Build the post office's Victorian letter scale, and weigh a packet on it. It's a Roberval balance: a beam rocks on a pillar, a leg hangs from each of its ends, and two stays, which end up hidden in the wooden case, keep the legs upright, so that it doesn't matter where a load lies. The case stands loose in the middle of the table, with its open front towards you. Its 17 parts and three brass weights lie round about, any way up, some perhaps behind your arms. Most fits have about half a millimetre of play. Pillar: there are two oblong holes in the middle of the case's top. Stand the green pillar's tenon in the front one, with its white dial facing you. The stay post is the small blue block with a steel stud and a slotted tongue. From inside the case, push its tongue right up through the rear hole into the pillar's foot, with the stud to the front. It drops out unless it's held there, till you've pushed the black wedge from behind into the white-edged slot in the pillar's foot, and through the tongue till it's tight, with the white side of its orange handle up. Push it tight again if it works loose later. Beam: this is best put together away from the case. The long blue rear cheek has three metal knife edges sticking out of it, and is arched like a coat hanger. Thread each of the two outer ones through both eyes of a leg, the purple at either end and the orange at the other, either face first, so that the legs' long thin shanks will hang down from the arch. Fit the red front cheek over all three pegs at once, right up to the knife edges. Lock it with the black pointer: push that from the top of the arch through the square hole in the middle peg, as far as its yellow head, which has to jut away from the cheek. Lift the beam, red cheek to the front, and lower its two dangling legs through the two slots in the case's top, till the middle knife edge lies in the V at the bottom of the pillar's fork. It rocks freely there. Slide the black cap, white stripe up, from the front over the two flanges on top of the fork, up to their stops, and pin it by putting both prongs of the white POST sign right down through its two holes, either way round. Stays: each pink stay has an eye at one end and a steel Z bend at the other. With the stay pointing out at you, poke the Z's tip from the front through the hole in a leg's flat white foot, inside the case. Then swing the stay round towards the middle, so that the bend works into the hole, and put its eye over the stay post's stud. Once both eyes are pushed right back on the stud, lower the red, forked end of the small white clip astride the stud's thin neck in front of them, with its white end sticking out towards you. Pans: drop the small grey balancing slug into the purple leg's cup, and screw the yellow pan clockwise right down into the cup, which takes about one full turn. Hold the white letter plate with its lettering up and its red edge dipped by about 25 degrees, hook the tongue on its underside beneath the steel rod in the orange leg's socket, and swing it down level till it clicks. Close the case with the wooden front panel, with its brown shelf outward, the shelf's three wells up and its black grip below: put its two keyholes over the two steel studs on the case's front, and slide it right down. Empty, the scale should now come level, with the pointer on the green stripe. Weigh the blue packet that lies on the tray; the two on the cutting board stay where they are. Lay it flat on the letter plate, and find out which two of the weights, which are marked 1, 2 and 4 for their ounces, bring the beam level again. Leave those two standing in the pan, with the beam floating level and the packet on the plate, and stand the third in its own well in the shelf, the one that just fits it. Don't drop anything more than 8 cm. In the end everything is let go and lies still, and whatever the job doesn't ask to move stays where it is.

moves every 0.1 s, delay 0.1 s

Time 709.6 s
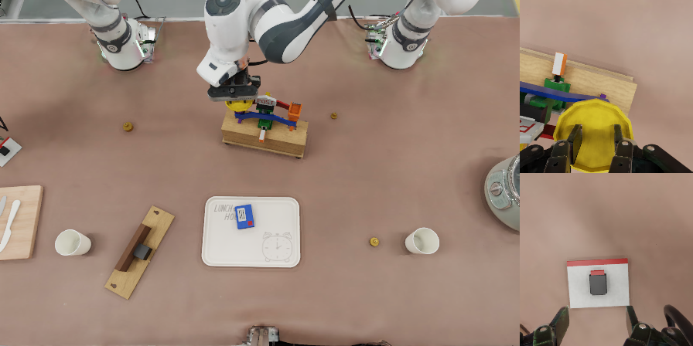C569 R275742368500600501559500581060e346604430 L481705387500600500400500501034e584610444

L502505500500555500500
L502504499500554500500
L503504498499554500500
L503504498499554500500
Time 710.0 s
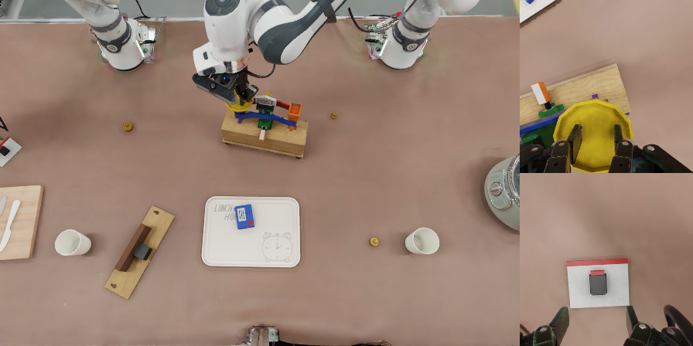C569 R275742368500600501559500581060e346604430 L481705387500600501417499556034e585610442

L503504497499554500500
L502504497500538500500
L502504497500521500500
L502503497499509499500
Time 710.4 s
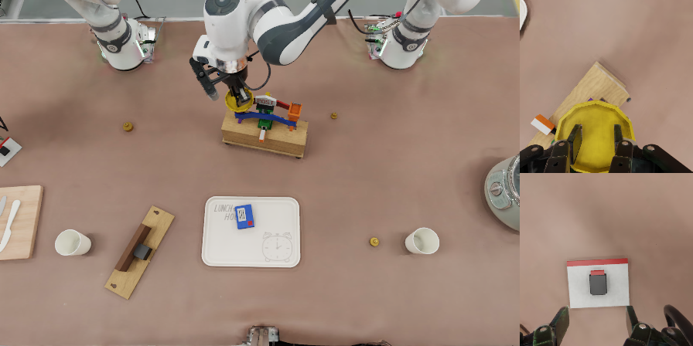C569 R275742368500600501559500581060e346604430 L481705388499600501454499589034e585610441

L502503497499503499500
L502503497
L502503497
L502503497
